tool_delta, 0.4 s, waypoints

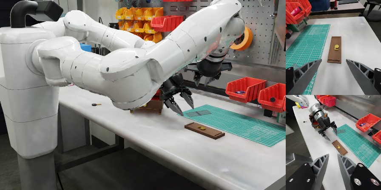R 196 251 984, -6 75 66, 100 0 9, 23. L 174 405 1172, 54 71 -44, -69 8 -72, 69. Camera 471, 0 28 96, 100 0 0

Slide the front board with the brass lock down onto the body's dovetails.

R500500500500500500501 L492503563498501501501
